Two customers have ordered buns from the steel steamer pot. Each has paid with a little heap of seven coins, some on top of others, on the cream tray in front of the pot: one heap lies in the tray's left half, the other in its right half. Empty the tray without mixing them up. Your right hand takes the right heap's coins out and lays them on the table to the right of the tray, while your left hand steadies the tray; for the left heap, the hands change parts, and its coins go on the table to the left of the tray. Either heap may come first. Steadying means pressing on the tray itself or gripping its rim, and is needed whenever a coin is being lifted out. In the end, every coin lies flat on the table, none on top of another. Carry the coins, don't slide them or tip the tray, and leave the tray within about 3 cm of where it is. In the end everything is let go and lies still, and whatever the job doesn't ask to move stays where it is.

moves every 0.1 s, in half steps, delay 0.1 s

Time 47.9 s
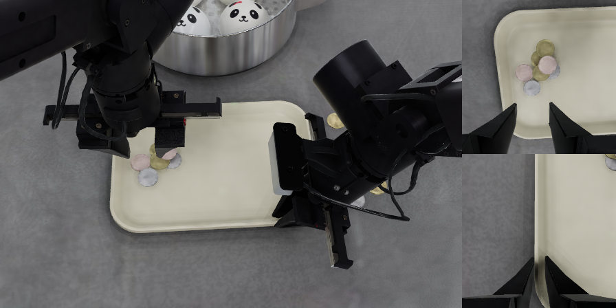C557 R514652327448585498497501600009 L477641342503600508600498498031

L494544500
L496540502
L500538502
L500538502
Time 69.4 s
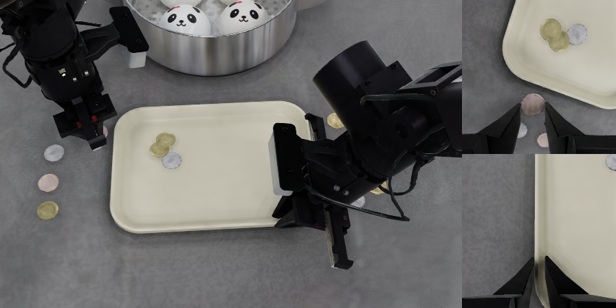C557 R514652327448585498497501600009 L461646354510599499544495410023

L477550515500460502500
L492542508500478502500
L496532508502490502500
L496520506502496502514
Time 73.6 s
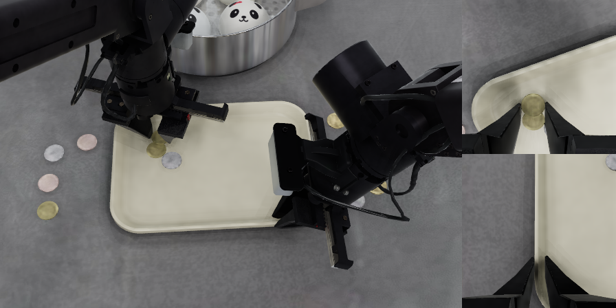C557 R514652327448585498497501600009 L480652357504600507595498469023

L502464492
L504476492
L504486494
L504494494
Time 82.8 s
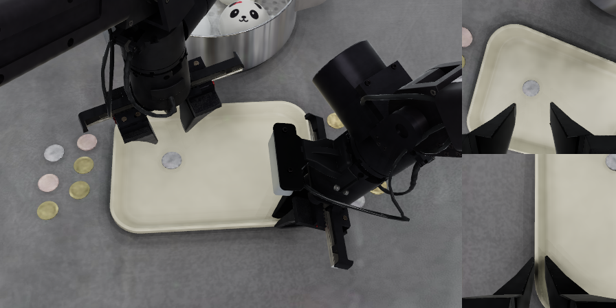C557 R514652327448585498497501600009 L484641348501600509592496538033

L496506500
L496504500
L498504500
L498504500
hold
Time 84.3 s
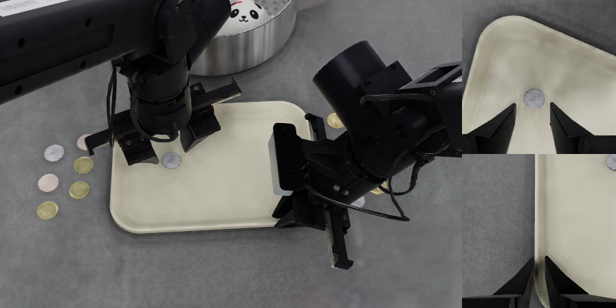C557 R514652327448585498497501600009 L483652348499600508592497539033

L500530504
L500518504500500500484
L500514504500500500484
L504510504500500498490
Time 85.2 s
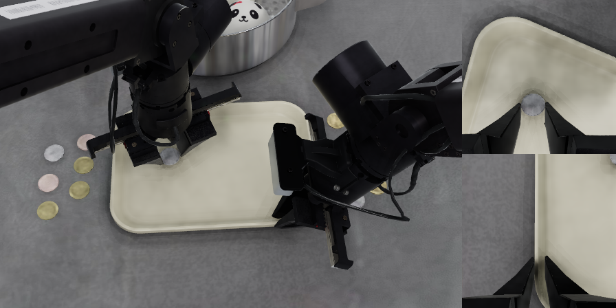C557 R514652327448585498497501600009 L483651348498600509592498539023

L500476496
L500488496
L502492498
L502492498
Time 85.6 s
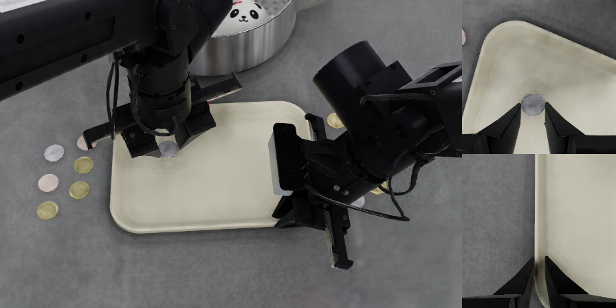C557 R514652327448585498497501600009 L483648348498600508592499539023

L502494498
L502494500
hold
hold
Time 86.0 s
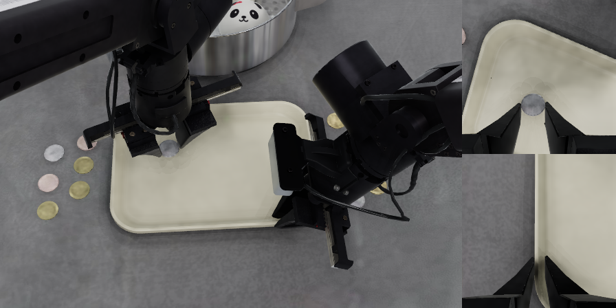C557 R514652327448585498497501600009 L483648348499600508592498539023

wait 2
L479494485
L458490469
L431488450
L413492443
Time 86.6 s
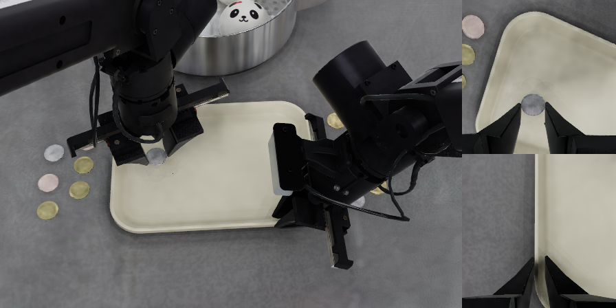C557 R514652327448585498497501600009 L478646343499600507592498540023

L408508436
L411522439
L438540458
L465548480504504498500
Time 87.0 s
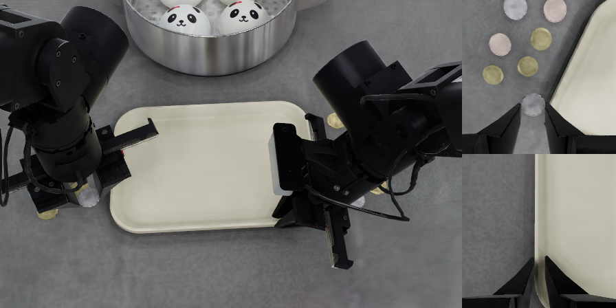C557 R514652327448585498497501600009 L460648331498600507591499541023

L490542495504506498500
L500528502
R500500500500500500517 L504514506502502498514
R500500500500500500517 L502510502500502500510
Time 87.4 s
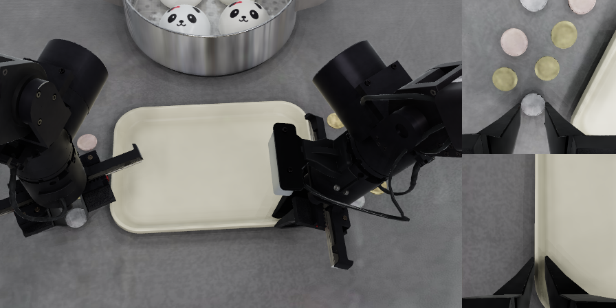C557 R514652327448585498497501600011 L457654329499600509592497540024

R500496502500500500512 L500490500500502500506
R498492504 L500474500
R498472504 L494446494
R496452506 L491430487
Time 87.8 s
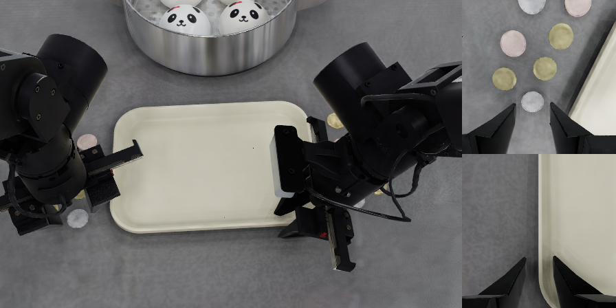C557 R515652326449586496497503600025 L458651330500600509592497540033

R530420504504500502507 L477428475
R566406496502500502507 L466434466
R579426493 L466452466
R569456490 L472468470
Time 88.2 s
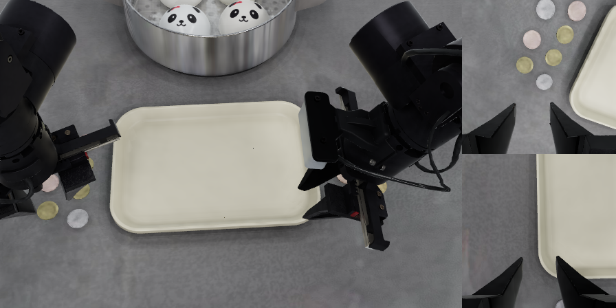C557 R522639326448586499500502600031 L453638326500600510592496540033

R537482490 L485486481
R512492493 L495498490
R496496496 L500504496
R496494498
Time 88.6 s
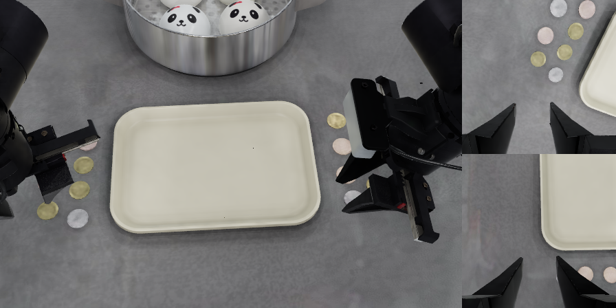C557 R530635325449586497499502600031 L450634323499600509592497540033

R496494500
R496494500
R496496500
hold
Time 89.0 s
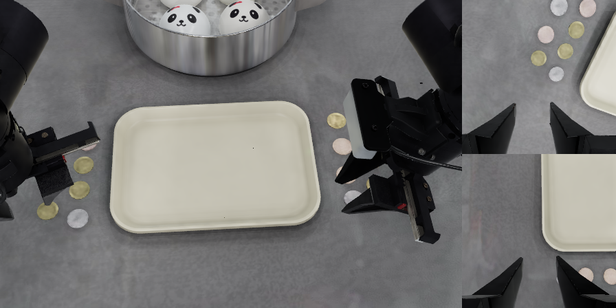C557 R529635325448585497498502600032 L450635323499600509592497539033

hold
hold
hold
hold
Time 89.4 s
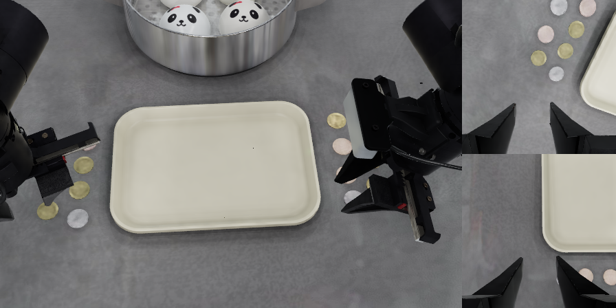C557 R529635325448585497498502600032 L450635323500600509592497539033

hold
hold
hold
hold
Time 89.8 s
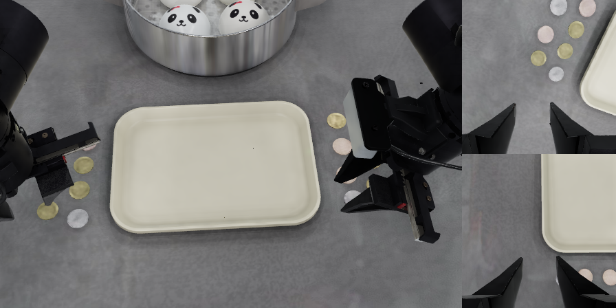C557 R529635325448585497498502600032 L450635323500600509592497539033

hold
hold
hold
hold
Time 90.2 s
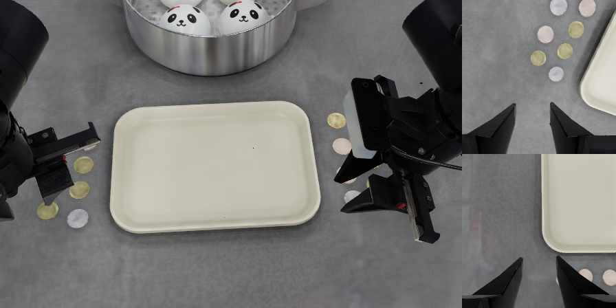C557 R529635325448585497498502600032 L450635323500600509592497539033

done
